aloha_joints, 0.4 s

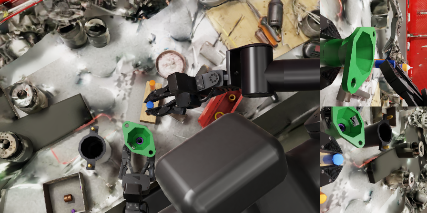R joints -20 -57 58 -124 -34 29 12, 322 -22 136, 27 72 -64, 93 -36 -1, 23. L joints 30 20 -26 -83 0 -34 -1, 258 52 51, 81 -53 -24, -54 -84 0, 50. Camera 99 71 1203, 19 -11 -98, -49 -87 0
[0.517, 0.348, -0.449, -1.442, -0.003, -0.593, -0.010, 0.48, -0.355, -0.997, 1.014, -2.159, -0.601, 0.498, 0.203, 0.22]

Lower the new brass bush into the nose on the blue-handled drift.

[0.517, 0.348, -0.449, -1.442, -0.003, -0.593, -0.010, 0.07, -0.310, -1.256, 0.951, -2.249, -0.663, 0.340, 0.289, 0.00]
